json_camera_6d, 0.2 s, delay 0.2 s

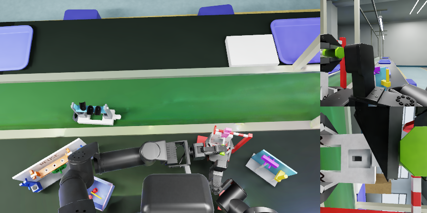R 273 140 1145, 20 -91 35, 98 18 -9, 80. L 251 174 1013, 100 -9 2, 1 37 93, 15. Camera 1252, -2 -38 -92
{"right": {"position": [0.273, 0.140, 1.145], "rotation": [-0.022, -0.365, -0.931, 0.980, 0.178, -0.093], "gripper": 0.080}, "left": {"position": [0.251, 0.174, 1.013], "rotation": [0.097, 0.923, -0.373, 0.014, 0.373, 0.928], "gripper": 0.015}}

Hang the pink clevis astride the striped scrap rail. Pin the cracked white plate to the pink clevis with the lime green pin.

{"right": {"position": [0.273, 0.139, 1.145], "rotation": [-0.021, -0.365, -0.931, 0.980, 0.178, -0.092], "gripper": 0.039}, "left": {"position": [0.252, 0.170, 1.013], "rotation": [0.080, 0.924, -0.375, 0.015, 0.375, 0.927], "gripper": 0.000}}
